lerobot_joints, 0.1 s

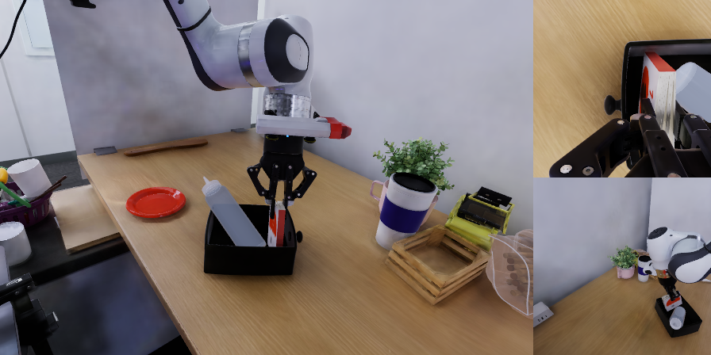R joints 14 40 -7 -101 -10 126 -37, 590 27 94, -21 -27 -94, -78 63 0, 19. Camera 246 -275 399, 63 63 -45, 74 -67 9
{"j1.pos": 14.0, "j2.pos": 40.4, "j3.pos": -7.3, "j4.pos": -101.1, "j5.pos": -10.4, "j6.pos": 126.4, "j7.pos": -36.7, "grip.pos": 22}

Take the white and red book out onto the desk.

{"j1.pos": 13.4, "j2.pos": 38.8, "j3.pos": -6.9, "j4.pos": -102.4, "j5.pos": -9.9, "j6.pos": 127.0, "j7.pos": -37.5, "grip.pos": 0}
